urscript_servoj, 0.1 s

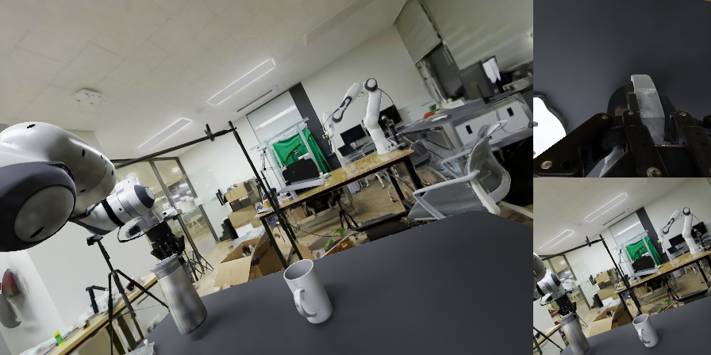R joints 5 67 47 -50 -47 111 -152, 745 354 235, 15 3 -99, 21 -98 0, 25. Camera 204 -303 375, 94 34 0, 31 -84 -44
servoj([0.0861, 1.1741, 0.8142, -0.8692, -0.8222, 1.9320, -2.6466])
rq_move(183)

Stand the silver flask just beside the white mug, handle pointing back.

servoj([0.0758, 1.1548, 0.8196, -0.8774, -0.8099, 1.9255, -2.6557])
rq_move(254)
